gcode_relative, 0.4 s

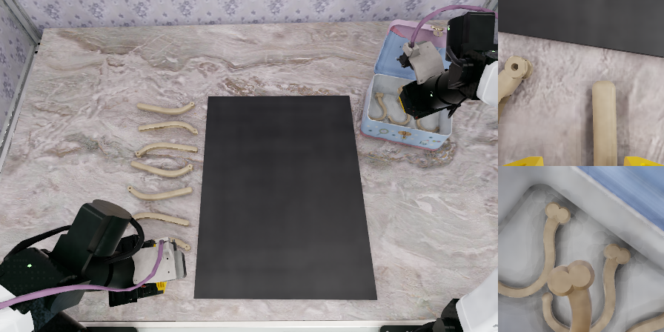R 452 -319 84, 46 7 -89, 34 -94 10, 8. L 127 175 38, 18 -43 -88, -98 -17 -11, 33. Camera 1 -1 704, 44 2 -90, 0 -100 -2

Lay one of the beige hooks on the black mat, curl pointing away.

T1 G91 G1 X-42.1 Y30.2 Z24.0 A2.2 B-0.1 C7.2 S0.0
T2 G91 G1 X0.0 Y0.0 Z0.0 A0.0 B0.0 C0.0 S32.9
